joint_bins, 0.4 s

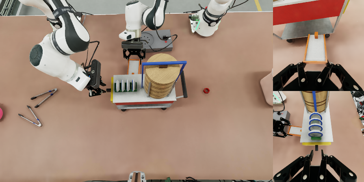R joints 37 16 -11 -113 37 134 -89, 540 -162 206, -2 42 -91, 100 4 -1, 36. L joints -126 50 55 -125 -18 161 -61, 308 -3 64, 54 0 -84, -9 -99 -6, 75. Camera 829 27 933, -35 -2 -94, 0 100 -2

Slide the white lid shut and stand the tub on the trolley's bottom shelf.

128 128 128 128 128 128 128 102 126 138 131 130 124 127 113 100
